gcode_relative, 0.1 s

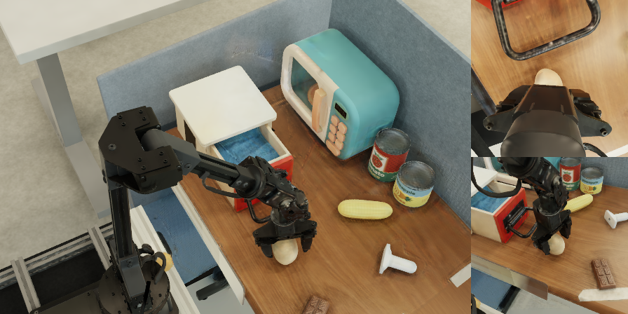R 251 -16 31, 7 -2 -100, 95 -30 8, 48. Camera -56 -434 893, 29 56 -78, 89 -46 0

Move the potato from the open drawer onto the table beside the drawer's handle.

G91 G1 X0.0 Y0.0 Z0.0 A0.0 B0.0 C0.0 S48.4
